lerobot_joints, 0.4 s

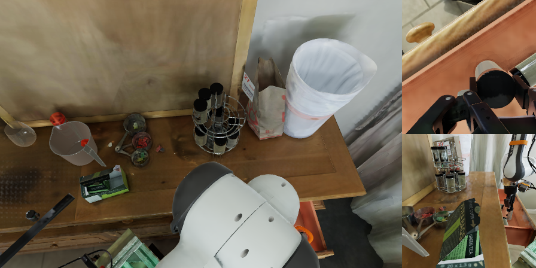R joints 0 27 -6 -154 -6 173 -16, 334 -48 -149, -14 -4 -99, -29 96 0, 44. Camera 139 -4 896, 37 32 -87, 66 -75 0
{"j1.pos": 0.0, "j2.pos": 27.4, "j3.pos": -6.1, "j4.pos": -154.2, "j5.pos": -5.5, "j6.pos": 173.2, "j7.pos": -16.3, "grip.pos": 51}

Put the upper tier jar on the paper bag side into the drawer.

{"j1.pos": -0.9, "j2.pos": 29.3, "j3.pos": -6.0, "j4.pos": -153.7, "j5.pos": -5.9, "j6.pos": 176.0, "j7.pos": -17.2, "grip.pos": 11}
